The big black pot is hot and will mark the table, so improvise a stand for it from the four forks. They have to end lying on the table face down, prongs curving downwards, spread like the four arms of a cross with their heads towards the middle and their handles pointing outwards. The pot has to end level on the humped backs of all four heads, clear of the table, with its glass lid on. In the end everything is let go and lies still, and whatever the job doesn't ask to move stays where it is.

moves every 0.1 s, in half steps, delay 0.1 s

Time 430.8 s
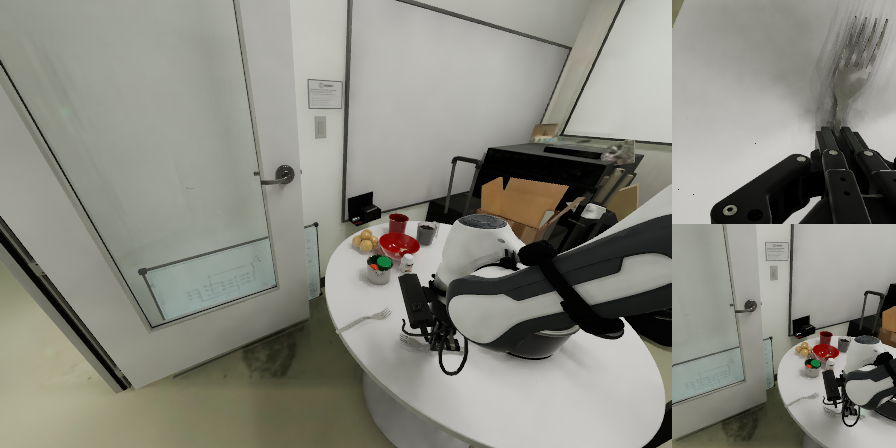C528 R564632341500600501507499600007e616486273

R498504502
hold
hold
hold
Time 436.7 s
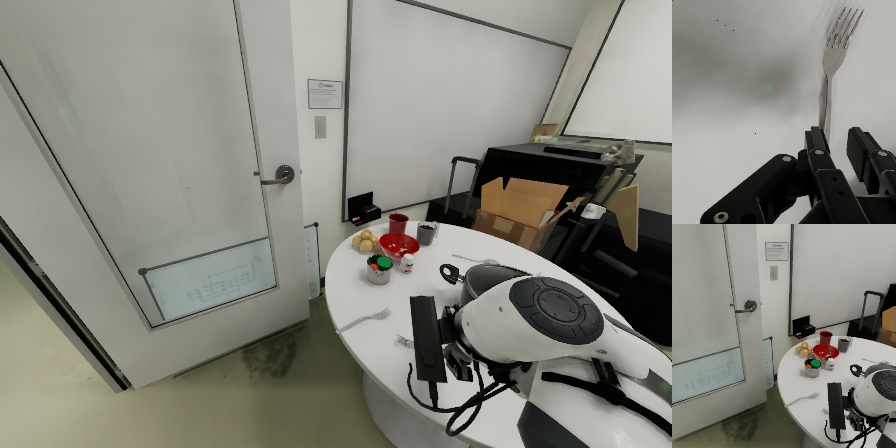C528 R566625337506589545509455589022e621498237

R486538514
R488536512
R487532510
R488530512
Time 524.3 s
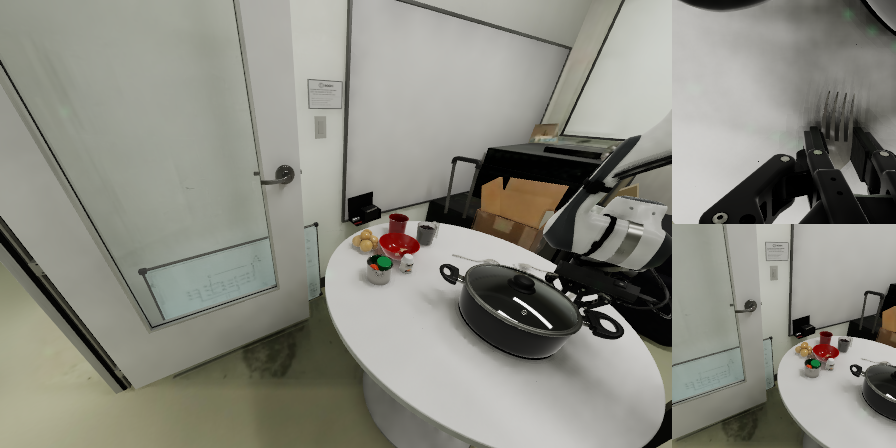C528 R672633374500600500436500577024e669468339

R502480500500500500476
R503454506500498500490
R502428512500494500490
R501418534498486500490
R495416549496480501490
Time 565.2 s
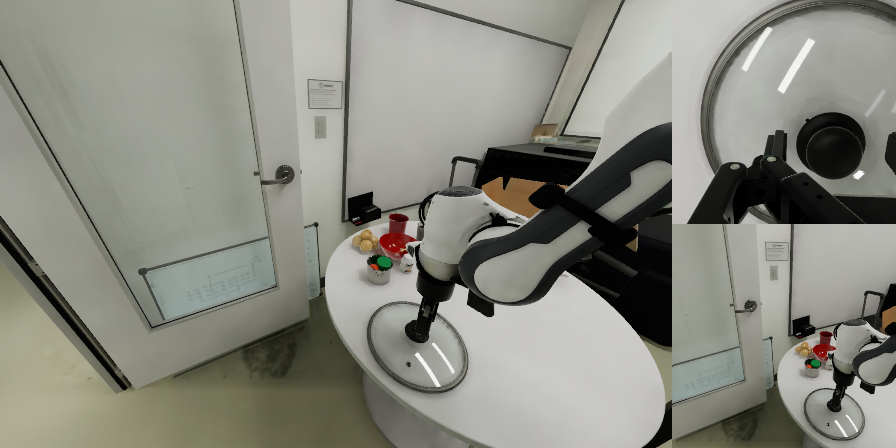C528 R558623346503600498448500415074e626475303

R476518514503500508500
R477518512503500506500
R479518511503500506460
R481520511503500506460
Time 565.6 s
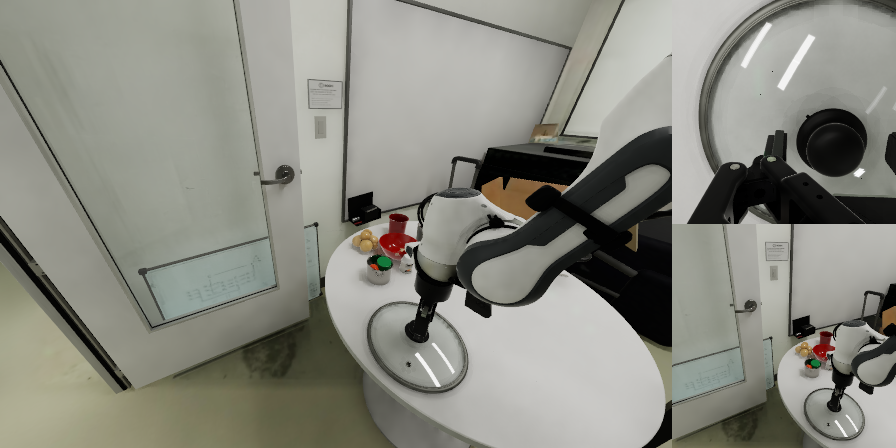C528 R557623347503600499448500415073e626476304

R485520508503500506460
R489516506501500504460
R492508503500500502460
R498500502500500500460
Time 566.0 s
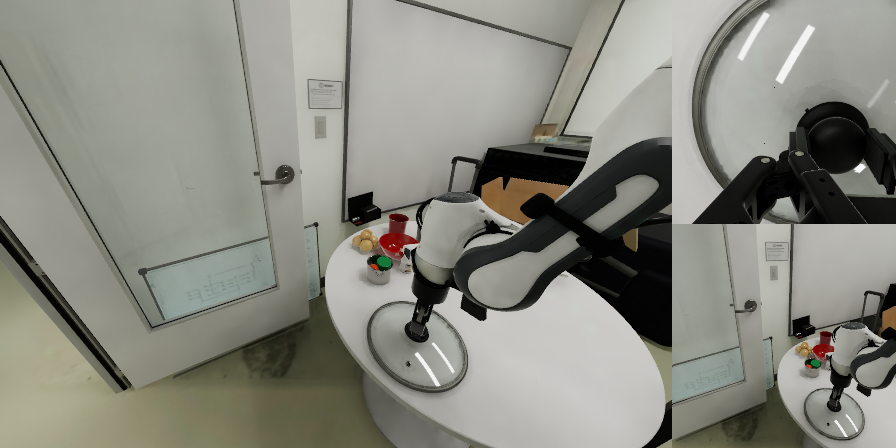C528 R555625348501600500448500415045e626478304

R500482500500500500460
R500466500500500500460
R500438500
R500410502
R504382501
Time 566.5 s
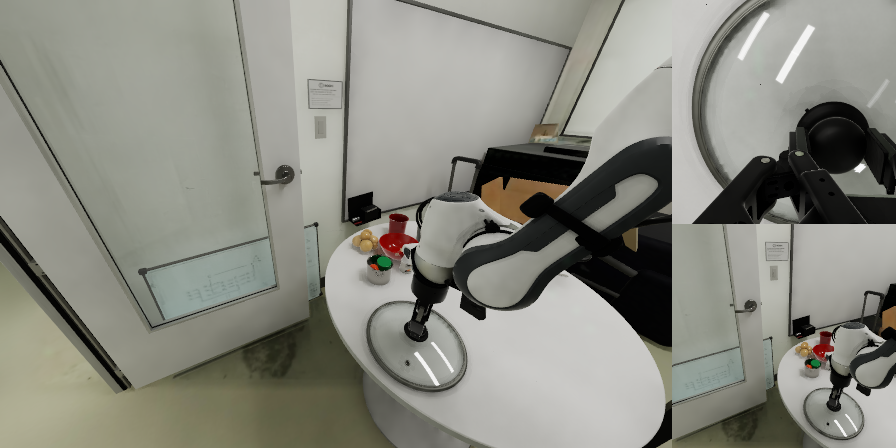C528 R554623348500600500448500415045e626476304

R512364500
R530358497
R544360497497500494490
R561368505497500492490
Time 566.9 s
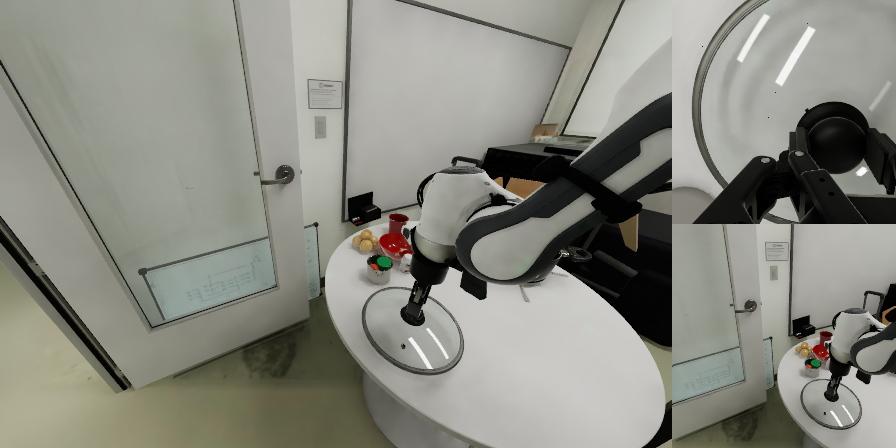C528 R552609350497600501447499415045e629467303

R575376511497500492490
R588388521497500492490
R595398526497500492490
R602410531497500492490
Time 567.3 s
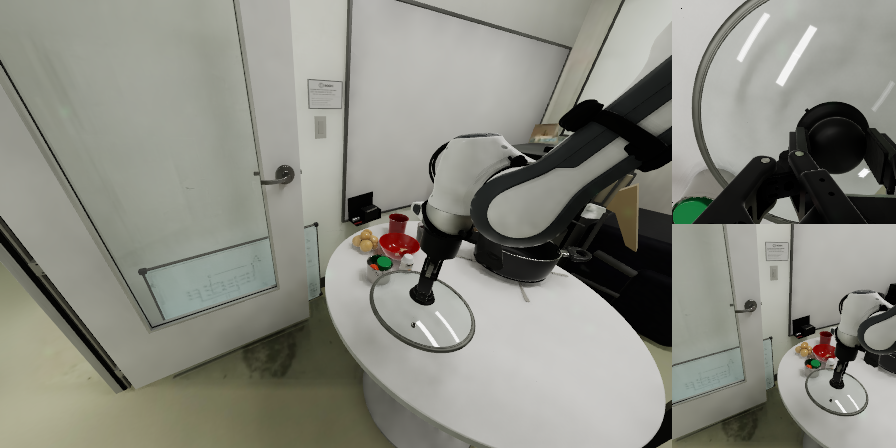C528 R557598354497600501447499415045e633458304

R604418533497500492490
R606426532497500492490
R604432533497500494490
R604436531497500494490
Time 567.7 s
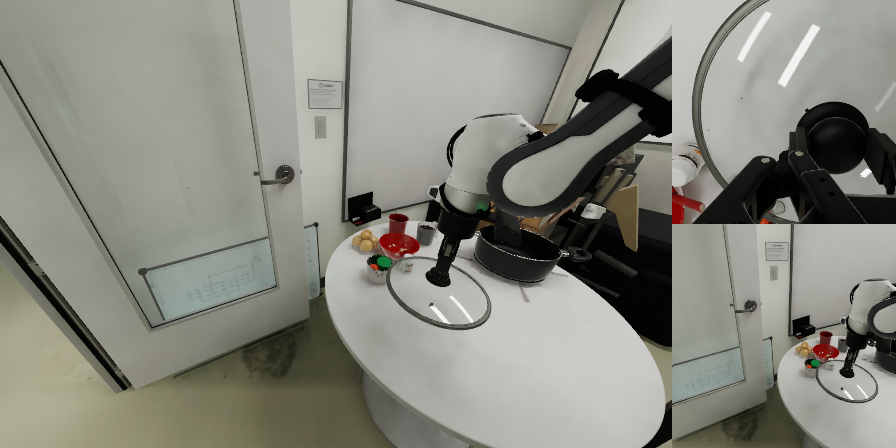C528 R570592364498600500447499415045e640450307

R602440531
R600442531
R600444533
R598446533
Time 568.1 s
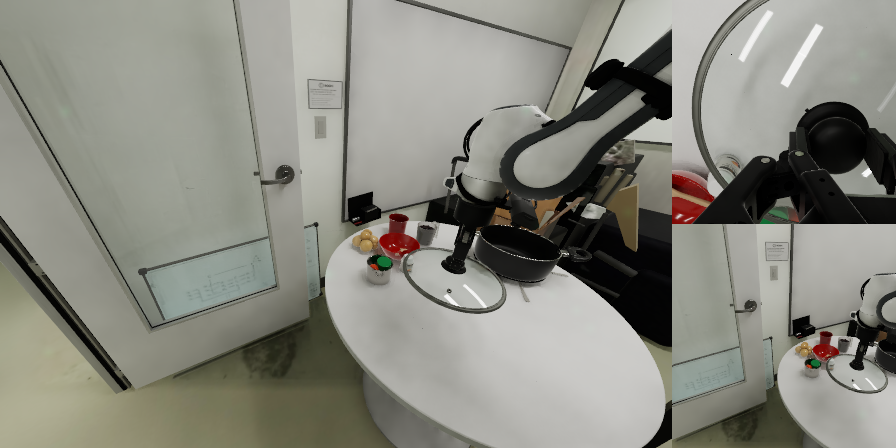C528 R583589371499600500448500415045e646446310

R598448533
R596450534
R594452534
R592454534
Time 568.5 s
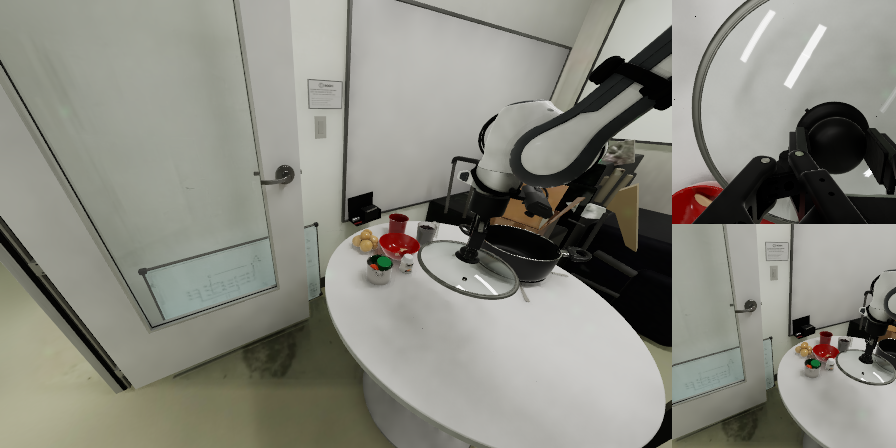C528 R595587380500600500448500415045e651444313

R592456534
R592456534e537462490
R592456532e537462490
R590458533
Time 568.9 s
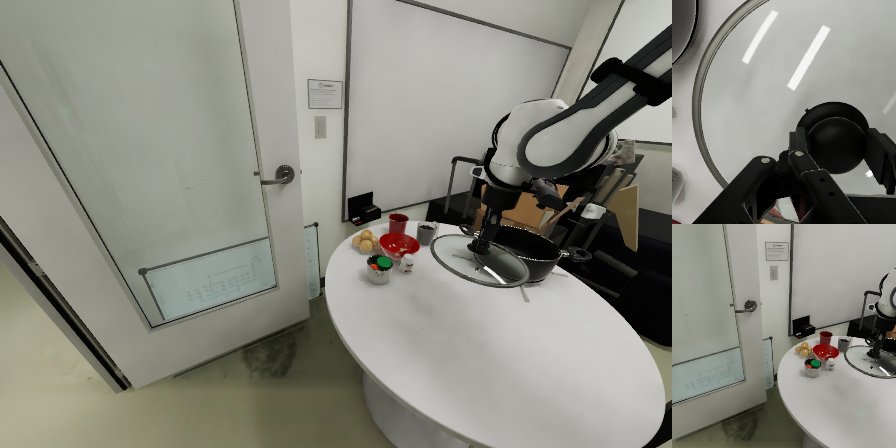C528 R608586388500600500447500415045e655443316

R588458531
R588458533
R588458533
R588458533
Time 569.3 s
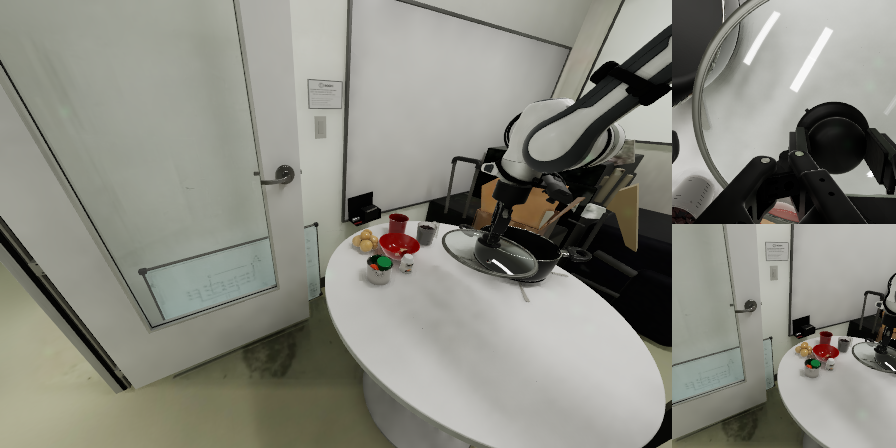C528 R620586397500600501448501415045e660442319

R586460533
R584460534
R582460536
R581462538
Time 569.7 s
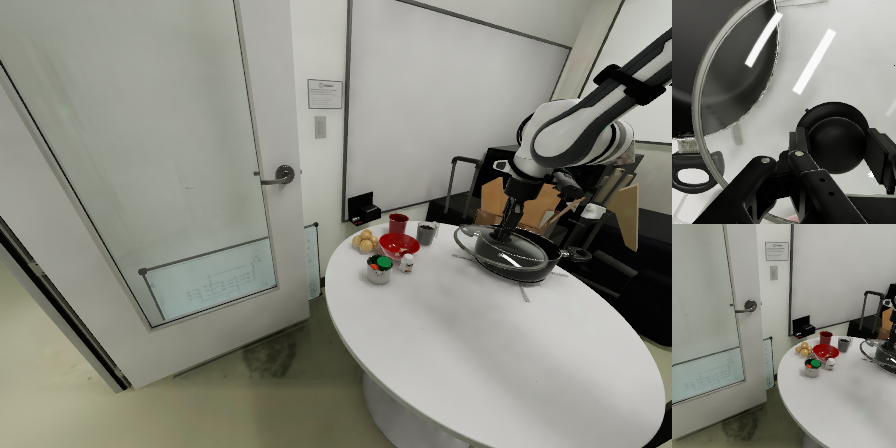C528 R631585403500600501448501415045e664442322

R579464540
R577468543
R578474545
R576478547
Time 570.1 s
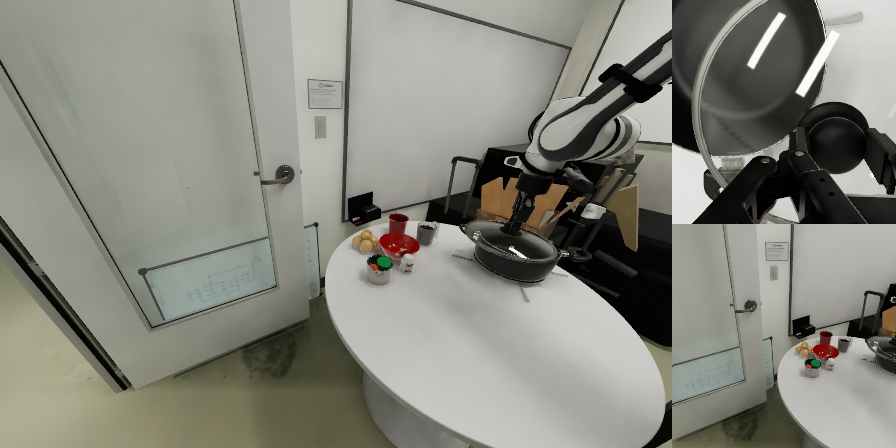C528 R643584410500600501448501415045e669443325

R576484549
R576486549
R574488549
R552484535
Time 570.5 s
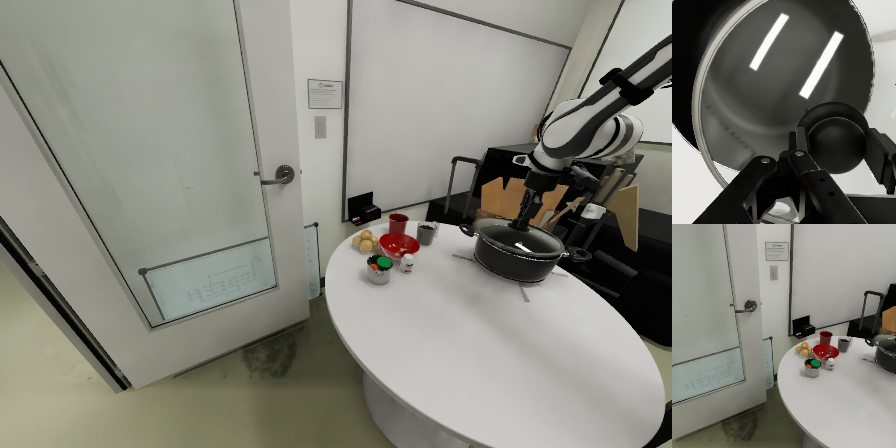C528 R656585419500600501448501415045e674445329

R545486531
R538486526
R536488525
R531486519
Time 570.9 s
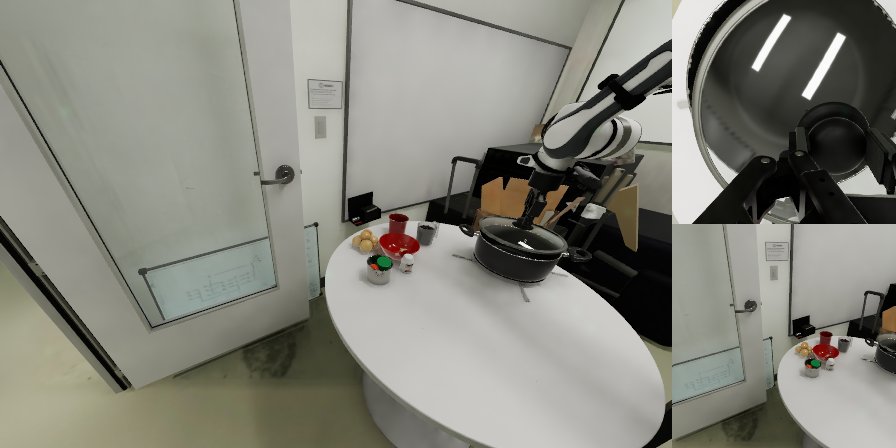C528 R663586424500600501448501415045e676448332

R524490514
R518492509
R513494506
R511494504
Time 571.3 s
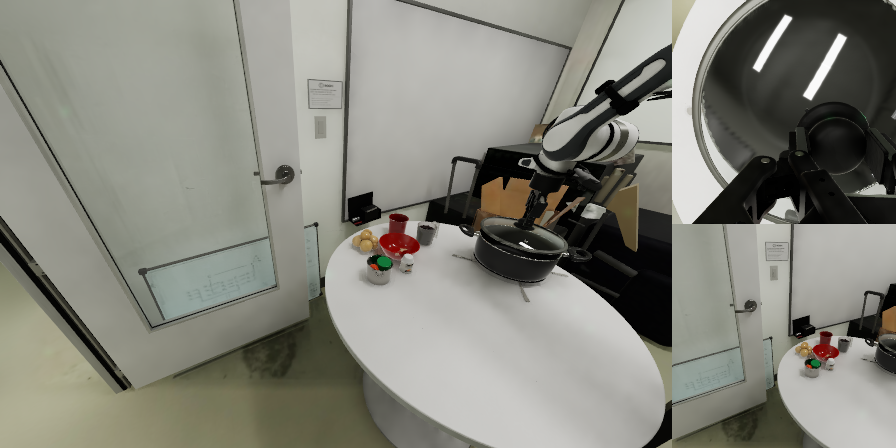C528 R666588426500600501448501415045e678451334

R511492504
R511492504
R511492506
R509486505
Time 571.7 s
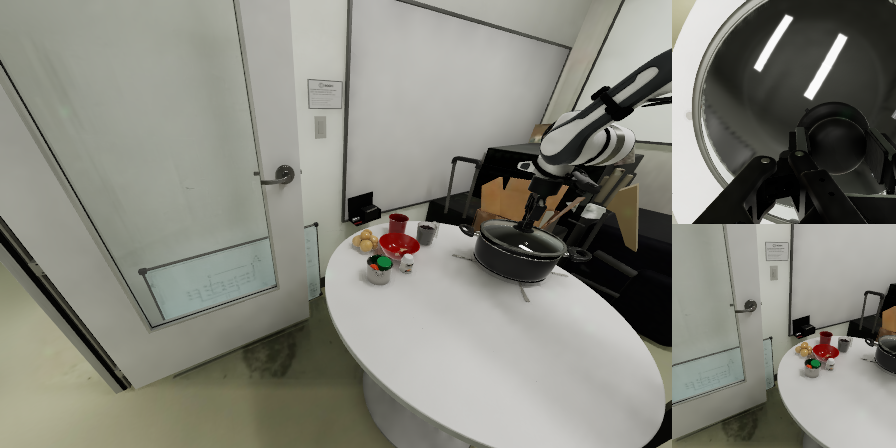C528 R667591427500600500448500415045e678453335

R507482503
R504476501
R502474502
R502474500
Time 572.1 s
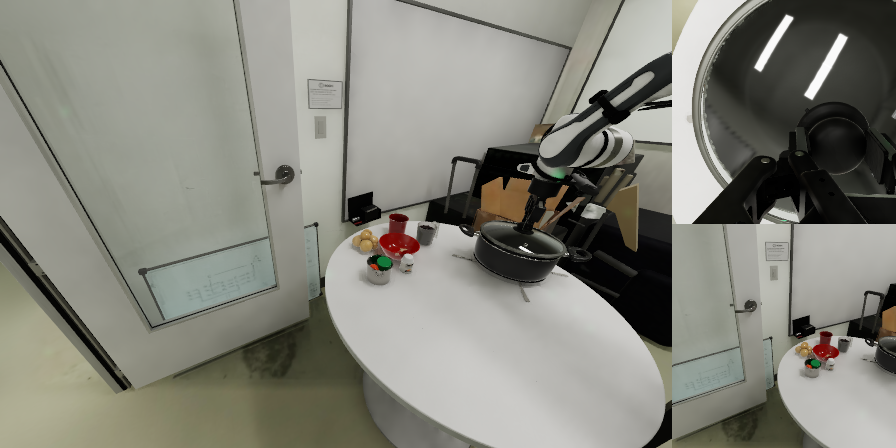C528 R668592428500600500448500415045e678454336

R504474497
R503478493
R503482491
R501488492
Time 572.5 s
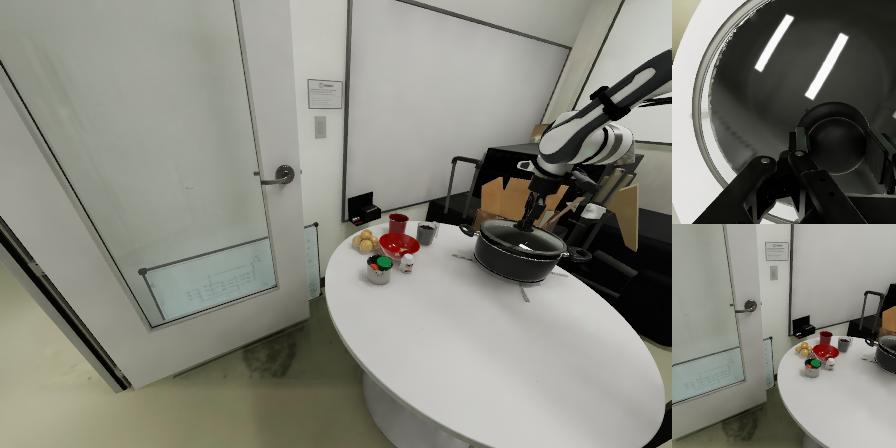C528 R668590428500600499447499415045e678453336

R501494492
R501500492
R501502492
R501502494
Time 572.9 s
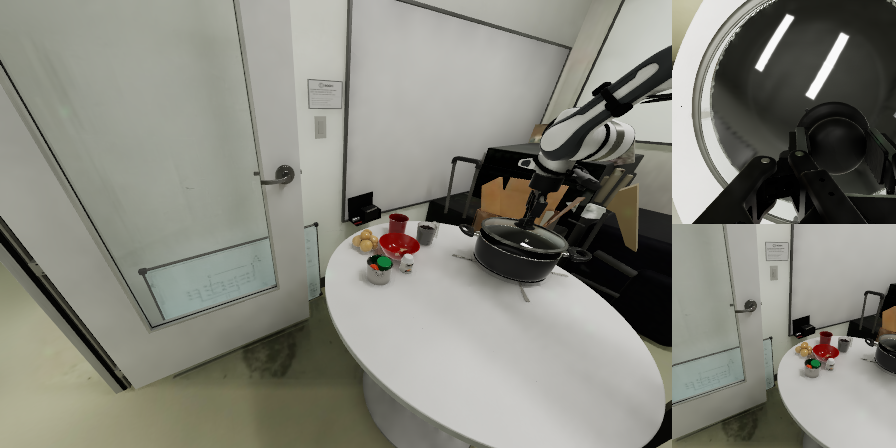C528 R668589428500600499447499415045e678452335

hold
hold
hold
hold
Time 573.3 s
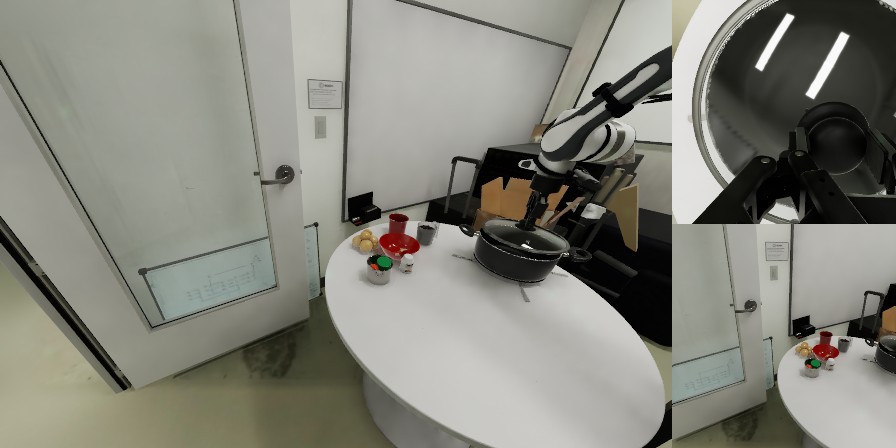C528 R668589427500600499447499415045e678452335

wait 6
R499512504
R499520504
R499526504
R497530507
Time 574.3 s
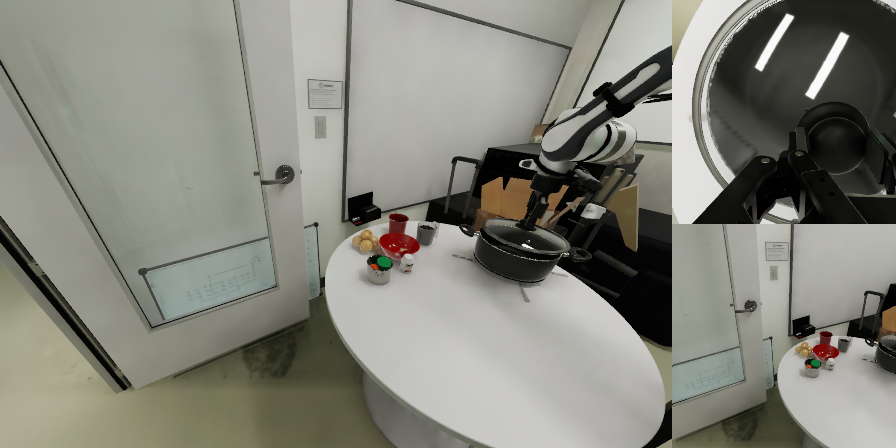C528 R669589427500600499447499415045e678452335

R497534507
R495534509
R495532509
R494528511
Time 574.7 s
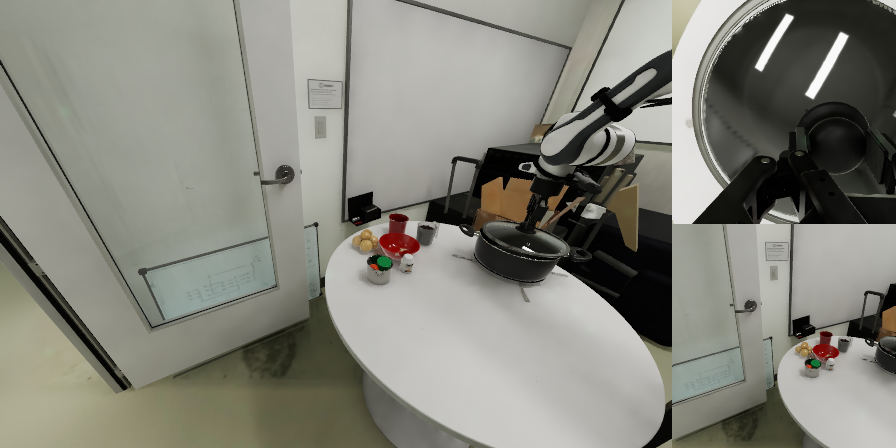C528 R669592426501600499447499415045e678453335

R494524513
R492520513
R492516513
R492516513
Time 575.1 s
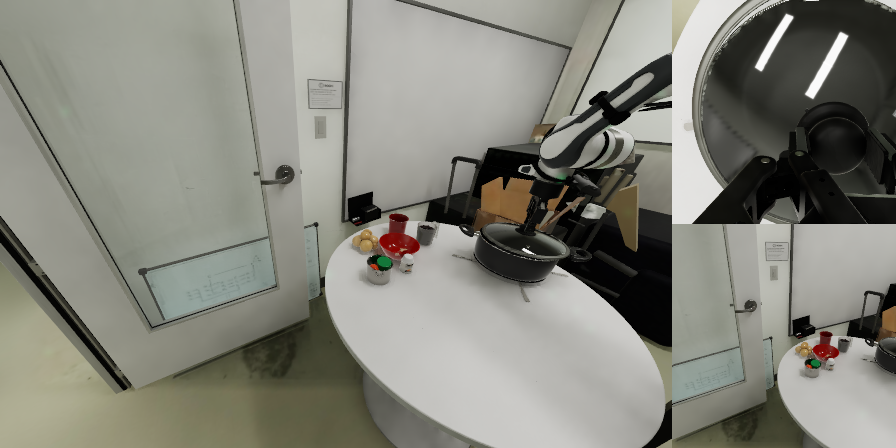C528 R669593426501600499447499415045e678454336

R492514513
R492514513
R494512511
R497508509
R499502504
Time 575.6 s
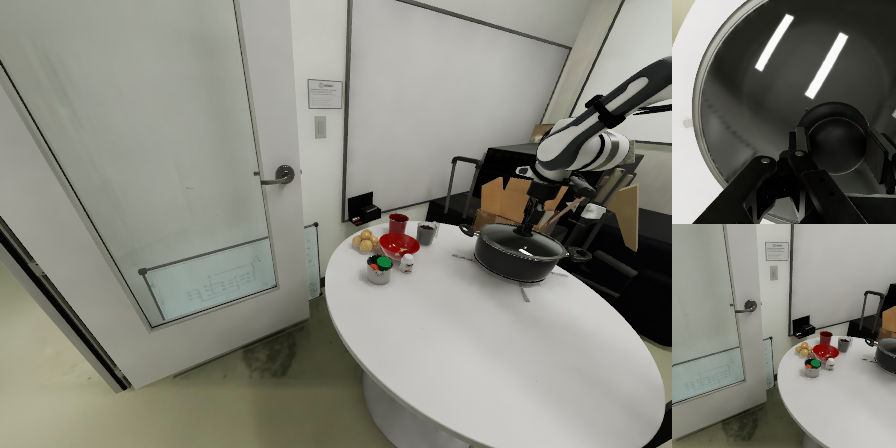C528 R668595427501600499447500415045e677456337

hold
hold
hold
R502498498
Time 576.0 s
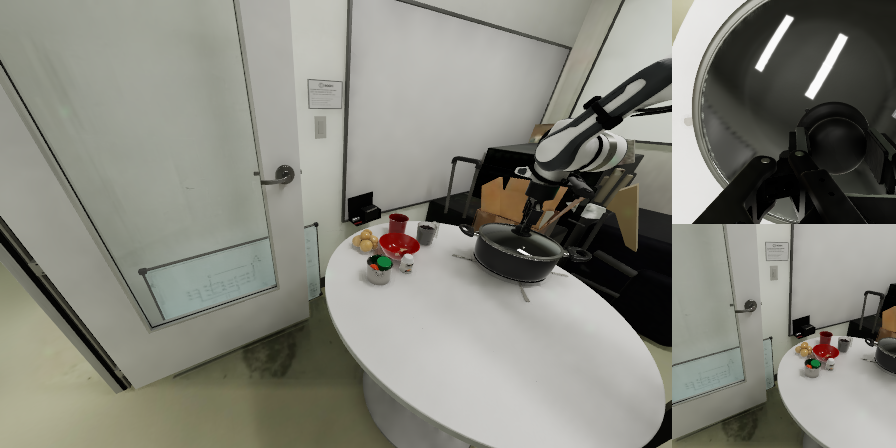C528 R668595428500600500447500415045e677457337

R501498496
R501498496
R499498496
R499498496
R499498496
R501500496
R503502495
R503504495500500500525
R503504495500500500525
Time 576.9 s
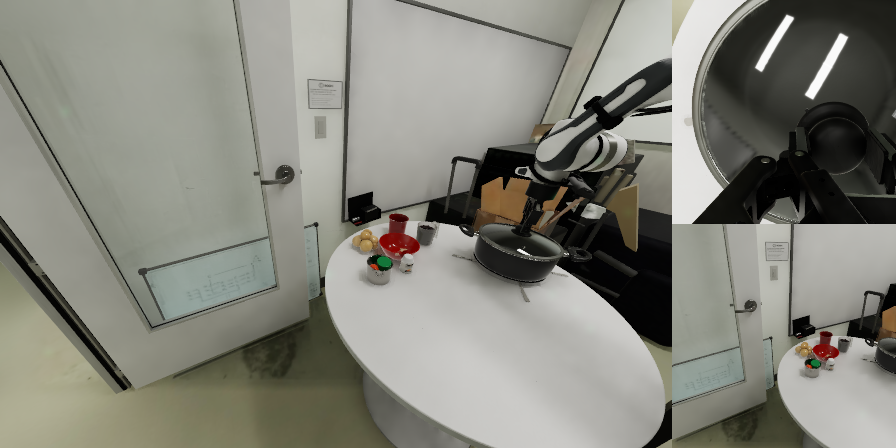C528 R668595428500600500447500415045e678457337

R503502495500500500525
R503498495500500500519
R503480493500500500510
R503460491
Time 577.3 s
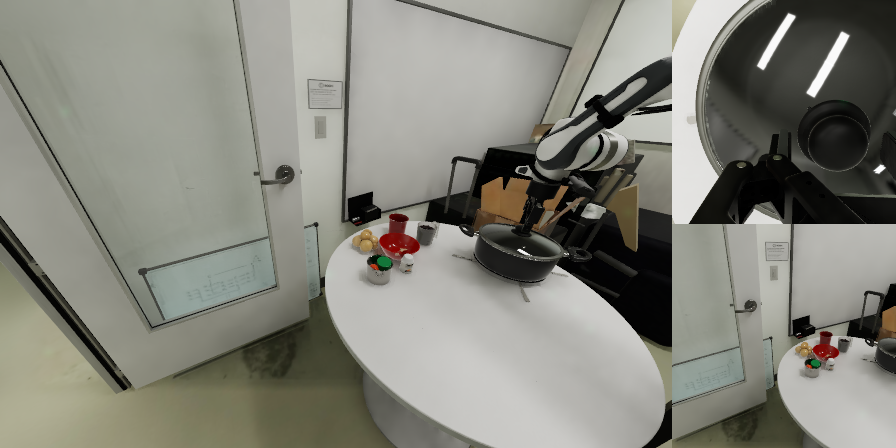C528 R668594429500600500447500415070e678455337

R502434490
R503416483
R507404477493500497500
R510402474493498497500
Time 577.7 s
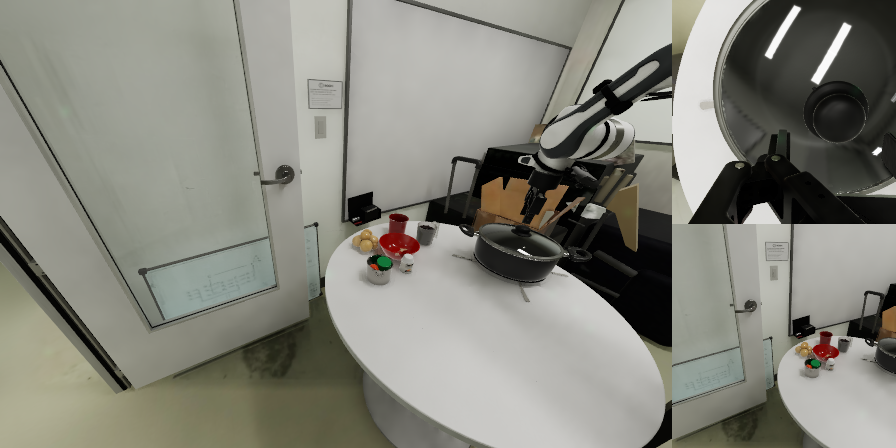C528 R667585431498600502447501415070e679451334

R514432474493498495500
R516466473495500493500
R516494473495500493500
R516512473493500493500
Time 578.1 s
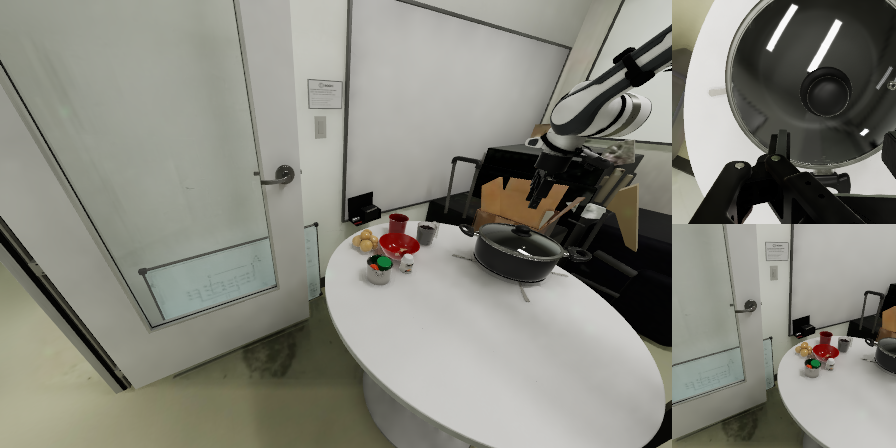C528 R667573431497600502447500415070e680444330

R515514477495500493500
R513512482495500493500
R510508486497500492500
R505504493
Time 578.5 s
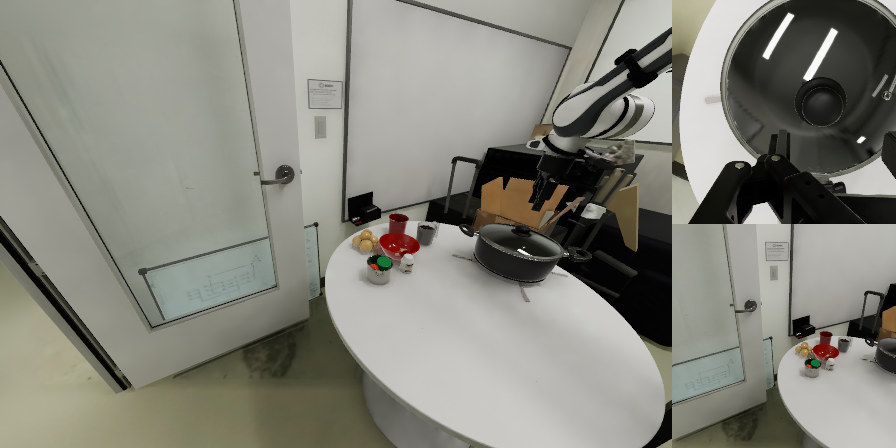C528 R668575428499600500448500414070e680444330

hold
hold
hold
hold
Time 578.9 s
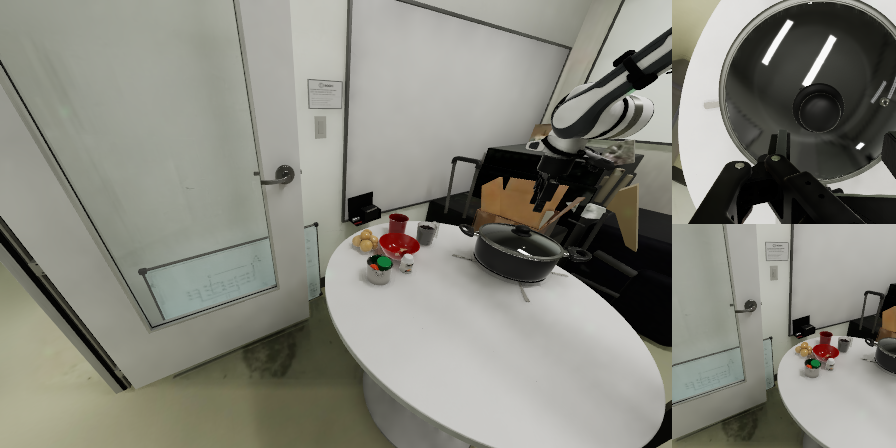C528 R668575427500600500448500415070e679444330

hold
hold
hold
hold
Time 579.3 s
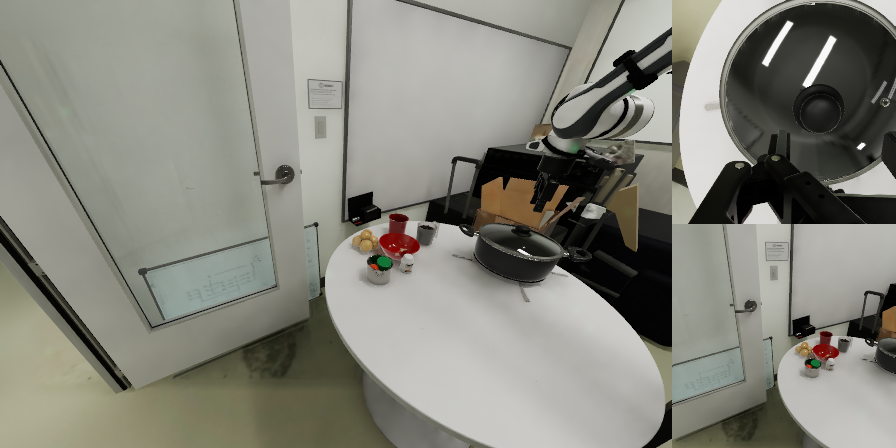C528 R669575427500600500447500415070e679444330

hold
hold
hold
hold
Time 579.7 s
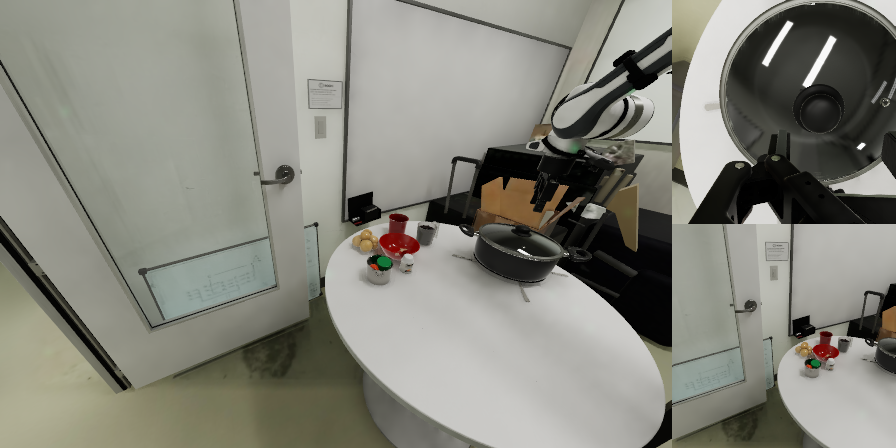C528 R669575427500600500447500415070e679444330

hold
hold
hold
hold
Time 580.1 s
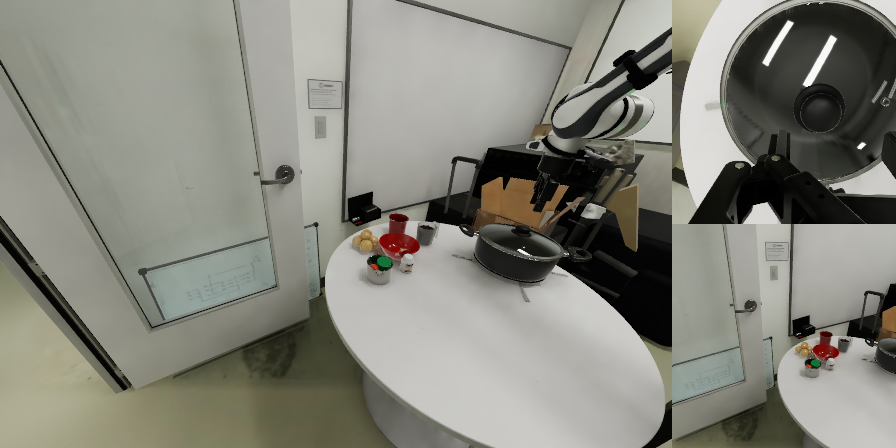C528 R669575428500600500447500415070e679444330

hold
hold
hold
hold
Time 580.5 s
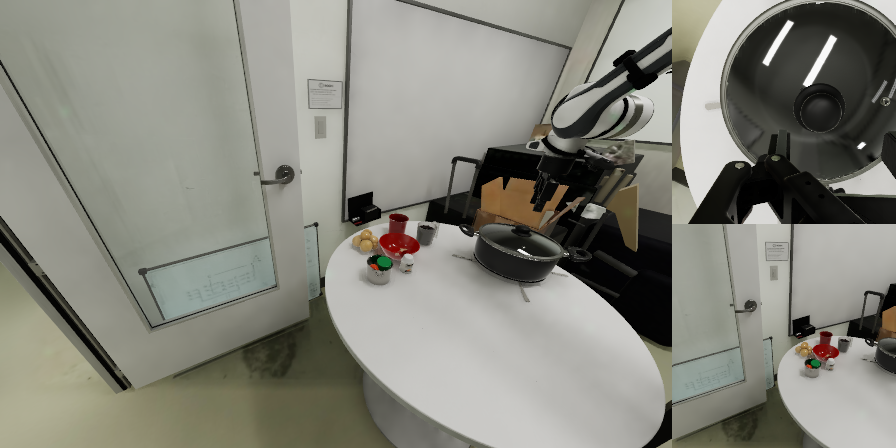C528 R669575428500600500447500415070e679444330

done
